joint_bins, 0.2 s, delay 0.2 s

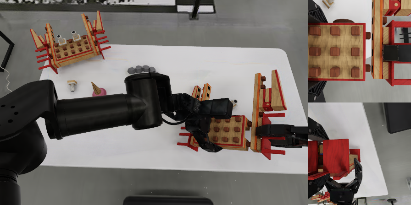R joints -132 -90 144 -111 26 -51 18, 333 -223 221, 17 69 -70, 18 68 71, 65. L joints 102 151 80 -98 51 18 -32, 354 -143 136, -19 -75 -64, -97 25 0, 95. Camera 213 86 740, 39 1 -92, 2 -100 0

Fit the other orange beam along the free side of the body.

129 130 129 127 129 131 126 61 128 128 128 128 128 128 128 134
